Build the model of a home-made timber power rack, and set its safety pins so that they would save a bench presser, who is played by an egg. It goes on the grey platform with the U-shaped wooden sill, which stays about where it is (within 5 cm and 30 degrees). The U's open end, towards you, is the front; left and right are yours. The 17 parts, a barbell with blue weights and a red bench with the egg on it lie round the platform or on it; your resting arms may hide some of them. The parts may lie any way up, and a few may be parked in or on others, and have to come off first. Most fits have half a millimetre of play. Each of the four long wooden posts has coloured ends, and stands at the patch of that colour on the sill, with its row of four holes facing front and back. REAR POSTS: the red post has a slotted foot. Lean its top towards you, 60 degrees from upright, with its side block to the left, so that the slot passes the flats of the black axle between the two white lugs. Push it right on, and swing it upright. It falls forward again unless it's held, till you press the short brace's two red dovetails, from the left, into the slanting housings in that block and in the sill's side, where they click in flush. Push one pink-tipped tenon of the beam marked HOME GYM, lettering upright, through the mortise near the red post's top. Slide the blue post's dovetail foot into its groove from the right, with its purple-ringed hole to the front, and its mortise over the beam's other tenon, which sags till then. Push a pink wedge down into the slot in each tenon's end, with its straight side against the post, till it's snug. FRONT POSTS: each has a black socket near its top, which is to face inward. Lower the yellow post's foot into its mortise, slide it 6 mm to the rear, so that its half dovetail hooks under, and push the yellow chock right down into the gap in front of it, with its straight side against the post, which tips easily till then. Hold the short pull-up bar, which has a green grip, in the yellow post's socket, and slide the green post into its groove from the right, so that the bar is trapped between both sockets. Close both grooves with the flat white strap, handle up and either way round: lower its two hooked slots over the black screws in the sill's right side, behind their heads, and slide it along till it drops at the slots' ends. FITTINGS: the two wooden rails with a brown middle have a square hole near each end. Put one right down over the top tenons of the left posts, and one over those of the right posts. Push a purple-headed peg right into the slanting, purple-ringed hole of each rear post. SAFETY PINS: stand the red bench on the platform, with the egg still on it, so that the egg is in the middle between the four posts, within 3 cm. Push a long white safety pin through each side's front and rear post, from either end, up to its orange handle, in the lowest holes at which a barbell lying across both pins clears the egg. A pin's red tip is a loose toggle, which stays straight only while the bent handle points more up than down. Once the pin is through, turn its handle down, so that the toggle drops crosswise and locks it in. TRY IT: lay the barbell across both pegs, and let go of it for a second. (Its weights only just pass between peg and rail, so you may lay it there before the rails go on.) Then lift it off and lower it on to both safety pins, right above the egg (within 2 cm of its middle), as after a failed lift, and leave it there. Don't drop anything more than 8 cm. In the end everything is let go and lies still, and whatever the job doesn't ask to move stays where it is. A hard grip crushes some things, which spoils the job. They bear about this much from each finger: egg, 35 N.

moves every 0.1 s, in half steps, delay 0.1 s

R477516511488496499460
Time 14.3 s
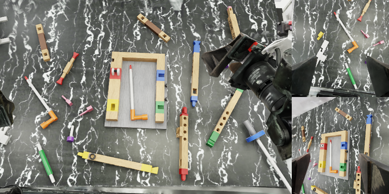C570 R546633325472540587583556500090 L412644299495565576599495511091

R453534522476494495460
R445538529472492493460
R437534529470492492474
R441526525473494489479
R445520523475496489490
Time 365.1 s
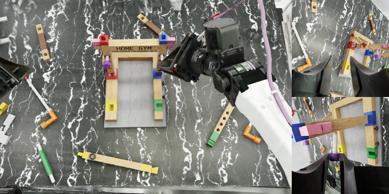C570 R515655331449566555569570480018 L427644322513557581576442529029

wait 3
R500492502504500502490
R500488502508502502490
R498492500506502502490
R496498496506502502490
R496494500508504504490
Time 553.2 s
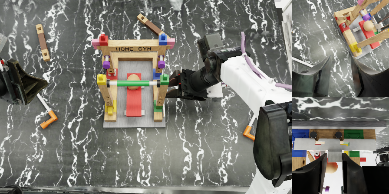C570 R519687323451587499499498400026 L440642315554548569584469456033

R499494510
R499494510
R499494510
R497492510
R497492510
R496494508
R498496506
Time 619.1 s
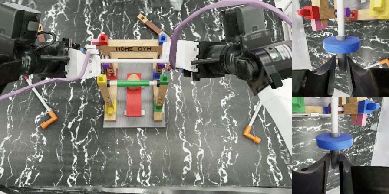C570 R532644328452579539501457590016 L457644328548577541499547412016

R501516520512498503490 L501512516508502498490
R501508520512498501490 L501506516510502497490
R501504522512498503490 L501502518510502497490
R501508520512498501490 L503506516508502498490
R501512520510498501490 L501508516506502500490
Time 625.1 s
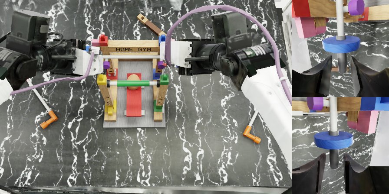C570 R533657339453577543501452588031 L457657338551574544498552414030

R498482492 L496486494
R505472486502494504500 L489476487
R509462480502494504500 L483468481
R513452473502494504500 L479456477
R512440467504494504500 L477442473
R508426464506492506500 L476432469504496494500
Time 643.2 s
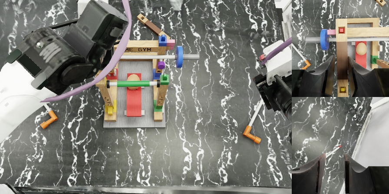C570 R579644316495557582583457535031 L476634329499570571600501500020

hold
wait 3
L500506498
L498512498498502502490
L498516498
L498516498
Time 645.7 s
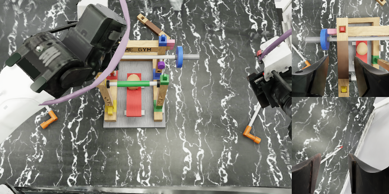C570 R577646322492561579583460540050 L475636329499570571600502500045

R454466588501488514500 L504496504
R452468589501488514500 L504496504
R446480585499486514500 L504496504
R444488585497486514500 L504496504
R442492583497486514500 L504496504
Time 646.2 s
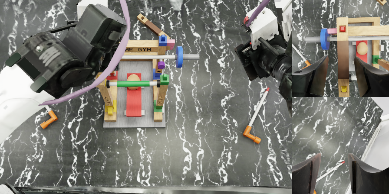C570 R570645338483564575582467547050 L475636329499570571600502500045

R440496581497488514500 L504490496
R440502579495488514500 L503484490
R438504575495488516500 L503478484
R438510573495488514500 L503472480
R435516569495488514500 L501462480504498496500
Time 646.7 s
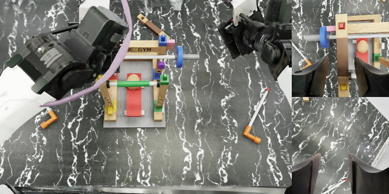C570 R560650354474566571581474553050 L476636326499572570600504498045

R433520565493488514500 L499458480506496494500
R431524564493488514500 L497452482506494494500
R431528562493488514500 L495448484508494494500
R431530558493488514500 L493442486508494494500
R431534552493488514500 L473440489508496492500
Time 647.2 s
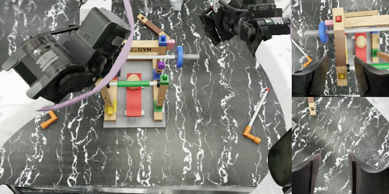C570 R550659367467568565579482559050 L477632323501572570600503496045

R428536550493488512500 L453440488506498492500
R428538546493488512500 L437438489505500490500
R426540544493488512500 L419438480505504486500
R428544540493488512500 L410446473507510484500
R430546536491490512500 L410460465505514486500
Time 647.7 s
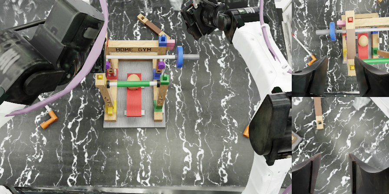C570 R538670376460570559576489565050 L466624320504571571600498496045

R447528525495492510500 L445472477507514488500
R447530521495492510500 L457476478511518485500
R445532519495492510500 L459486476513522485500
R435538527495490512500 L444490467515524485500
R445532519495492510500 L457474478517518485500
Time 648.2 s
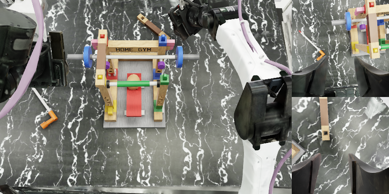C570 R530680381456571555574494567050 L451624312512570570599494489045

R445542515492492508500 L467468474527522487500
R447542513494492508500 L475476473527524489500
R447536521497492510500 L470494469526524491500
R451536515496492508500 L469484476526520491500
R462518510498494508500 L483480483528520493500
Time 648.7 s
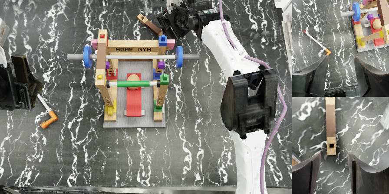C570 R522692383452573549571499570050 L439622303522560577597491480045

R474498505500496506500 L495484488526520495500
R482482505502496508500 L500490492524520497500
R484476507504498508500 L500488496522516497500
R484478507504496506500 L500486500520514497500
R486478507504496506500 L502484502518512497500
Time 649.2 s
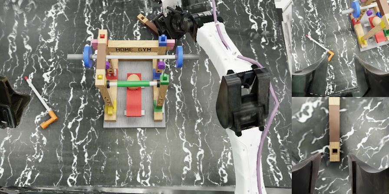C570 R521694383452573548571501570050 L437623299527554580596493472045

R486478507504496506500 L502484502518512495500
R490486505 L500486500518512495500
R494496500 L500486500518510495500
R496502498 L506484504516510497500
R498504498 L510480509512508497500
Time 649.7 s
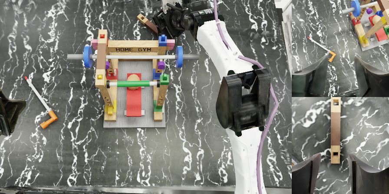C570 R519691384449570549570501571050 L435624296530550581595494469045

R500506498 L511480513510506495500
R500506498 L509482514510504495500
R502504498 L509482514510504495500
R502504498 L509484512508504496500
R502504498 L505490510506502498500
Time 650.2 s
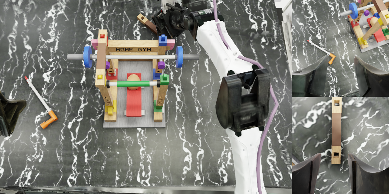C570 R519691384449570549570501571050 L436622297533546582594494466045

R502504498 L502496506
R502504498
R502504498
R502504498 L498506500
R502504498 L498506498
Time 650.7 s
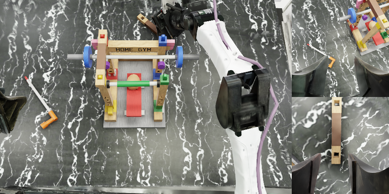C570 R519691384449570549570501571050 L436621298533544583594494465045

R502504500 L498504498
R502504498
R502504498
R502504498
R498514502
R494524508
R493532510
R491532512
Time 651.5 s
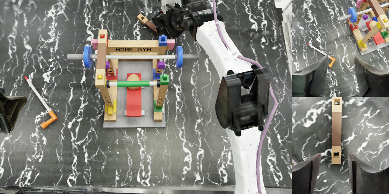C570 R519694384449572548570502571050 L436621298533545583594494466045

R493512514
R491494520506502500500
R491484526510502501500
R491486524510502499500
R493498518506502500500
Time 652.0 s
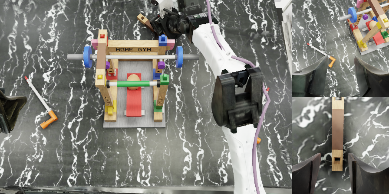C570 R517698385449572546570503572050 L436621298533545583594494466045

R493502520506502500500
R495502520506502500500
R497496518506502500500
R499496514506502498500
R501496512506502498500
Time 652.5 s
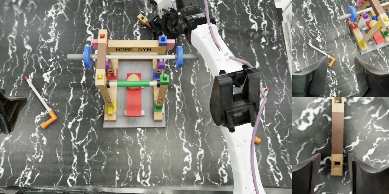C570 R516699386448572547570503572050 L436622298533545583594494466045

R501496510
R501496510
R501496510
R501496510
R503496510
R502496508
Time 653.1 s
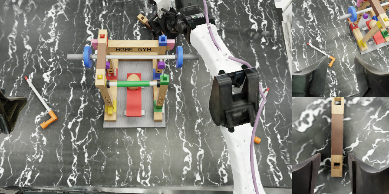C570 R516699386449572548570502571050 L436622298533545583594494466045

R502498506
R500496504
R500496504
R500496502
R500496502
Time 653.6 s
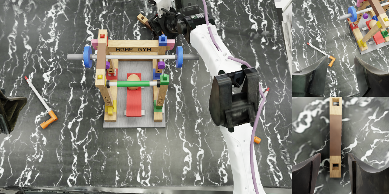C570 R516699387450571549570501571050 L436622298533545583594494466045

hold
hold
hold
R500498500500500500460
R500498500500500500460
R502500500498500500469
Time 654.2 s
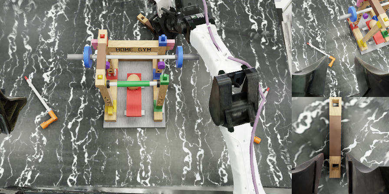C570 R516699387450571549570501571020 L436622298533545583594494466045

R500500500498500500490
R500500498498500500490
R502504492496500500490
R504504492
R502504492
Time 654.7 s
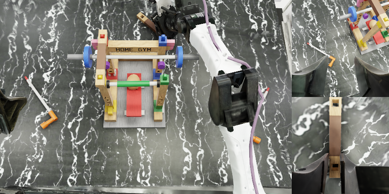C570 R516699388450571550570500571020 L436622298533545583594494466045

R500504492
R500502494
hold
hold
hold
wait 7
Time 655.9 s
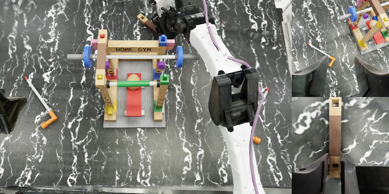C570 R516699387450571549570501571020 L436622298533545583594494466045

R500480498
R502458500 L502498500
R496430496500500502490
R488402495502500506490
R484408501506500508490
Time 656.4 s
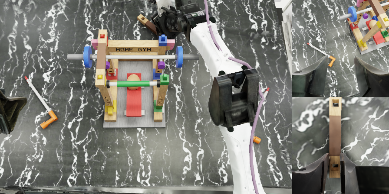C570 R517698385450574546571503571020 L436622298533545583594494466045

R480386501511500511490
R472360501515498515490
R464334498517498519490
R466348504519498517490
R470370508519498515490
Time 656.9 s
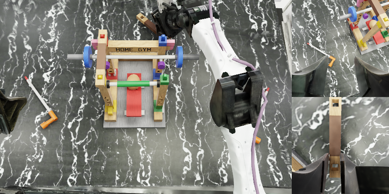C570 R514686383447572545571509570020 L436622298533545583594494466045

R472376501519498517490
R470374492515498517490
R465360484515498521490
R467368488517496519490
R465368480515496519490
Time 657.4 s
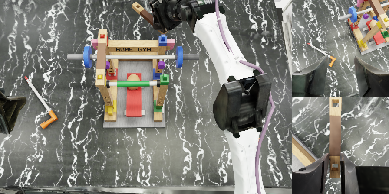C570 R511673381442567547571512570020 L436621298533545583594495466045

R465374476513496519490
R464378470511498519490
R469396474509498518490
R468392470509498518490
R468386468511498519490
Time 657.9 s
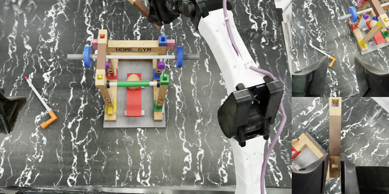C570 R505658376436560549569517570020 L436621298533545583594495466045

R468382462509496522490
R472392467511496517490
R468384468513496519490
R468386462511496519490
R468384454509496522490
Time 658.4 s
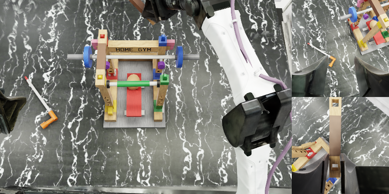C570 R502646370432555548568522570020 L436621298533545583594495466045

R472396461509496520490
R472394457511496519490
R472392455511496521490
R469390447509496522490
R472396459513496521490
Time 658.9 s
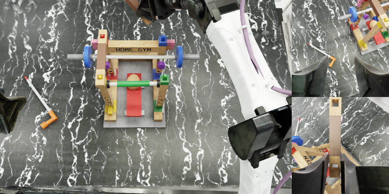C570 R498635361427550546565530570020 L436621298533545583594495466045

R470390457515496521490
R472392453513496523490
R467388450513496525490
R472400459513496521490
R472394455515496523490
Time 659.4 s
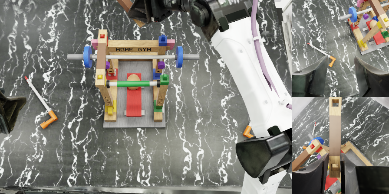C570 R493622351421542545560537571020 L436621298533545583594495466045

R471394451513496523490
R471392443511496525490
R474402453513496523490
R473400449513496525490
R473402447513496525490
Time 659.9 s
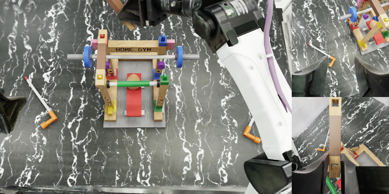C570 R489612342417536544556543571020 L436621298533545583594495466045

R471400441511496527490
R473408451511496523490
R473404447511496525490
R471406445509498528490
R469408436508498530490
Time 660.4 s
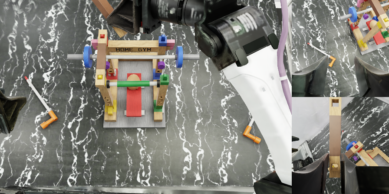C570 R484602331413528541550550571020 L436621298533545583594495466045

R473416447509498526490
R471412449510500530490
R468414452506502532490
R459422444502504534490
R464428456504504530490
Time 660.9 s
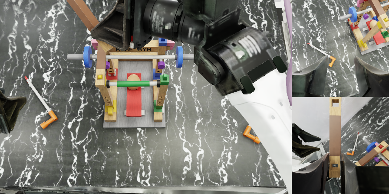C570 R477595317409519536540560569020 L436621298533545583594495466045

R454438466502508530490
R447450477500514530490
R431464475494516532490
R447466485497514526490
R450474503499518524490
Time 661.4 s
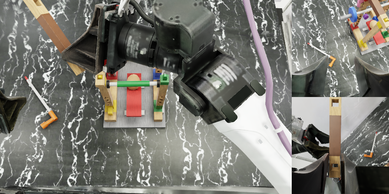C570 R464597305407514533533571562020 L436621298533545583594495466045

R455480520503522520490
R445500529501526518490
R449502525503522514490
R447520531502522508490
R448538543502524504490
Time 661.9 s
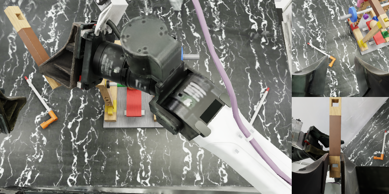C570 R457600304409512539534575557020 L436621298533545583594495466045

R444550545502524500490
R452540540502520500490
R454544538504520498490
R460544540506522498490
R458550540508522496490
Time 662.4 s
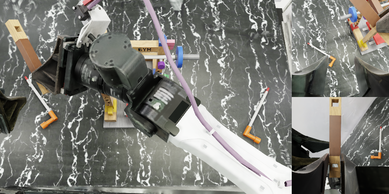C570 R450613307413520545543574551020 L436621298533545583594495466045

R456564538508520492490
R458574540507520488490
R462570540509520488490
R468570540513520485490
R470570538515518483490
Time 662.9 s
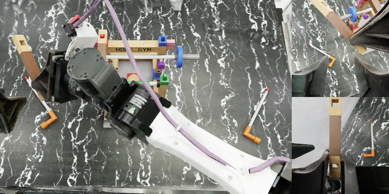C570 R444630309419531550554571545020 L436621298533545583594495466045

R476562537515516483490
R478566537515516481490
R482570537517516479490
R484562535517514479490
R488570531517512477490
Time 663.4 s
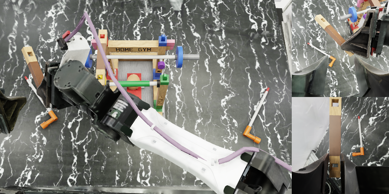C570 R441646311427541554566561543020 L436621298533545583594495466045

R492578530515512473490
R494574530515512473490
R499582528514512469490
R503588526514510465490
R505582526516510467490
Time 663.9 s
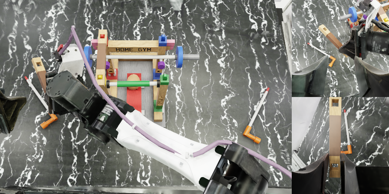C570 R441660312435550557575550543020 L436621298533545583594495466045

R509584526516508463490
R513586527516506461490
R515580525514506463490
R521580525516504461490
R521570525516504461490
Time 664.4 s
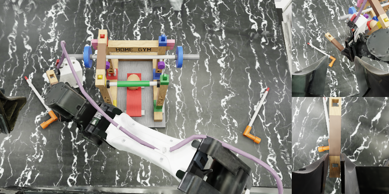C570 R445678312447562557584533543020 L436621298533545583594495466045

R519560525516502463490
R513542523515502471490
R511530525515502475490
R507514528515502479490
R503508528517502481490
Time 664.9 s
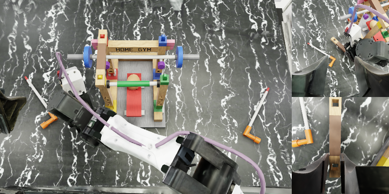C570 R450690311458570557588517544020 L436621298533545583594495466045

R501510526515500483490
R501510526515500485490
R499508524513500485490
R499506526513502487490
R499508526513502487490
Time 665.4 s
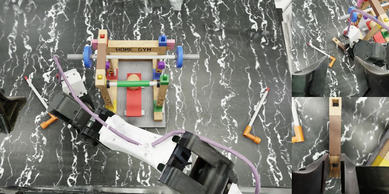C570 R452693311462573557588510546020 L436621298533545583594495466045

R499506526513502487490
R495498526515502489490
R493492526516502493490
R489488527516502495490
R487486525514502497490
